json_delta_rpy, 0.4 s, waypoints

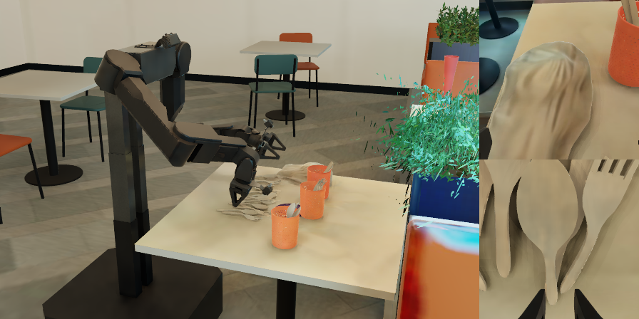R 391 -116 45, -27 -2 -96, 11 -99 -1, 19. L 440 251 117, 92 5 -38, 4 -100 -2, 99. Camera 1003 -1722 833, -33 88 -34, 94 35 0

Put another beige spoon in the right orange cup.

{"right": {"position": {"x": 3.1, "y": 7.7, "z": -13.9}, "rotation": {"roll": -0.9, "pitch": -0.7, "yaw": 0.4}, "grip": 0.18}}
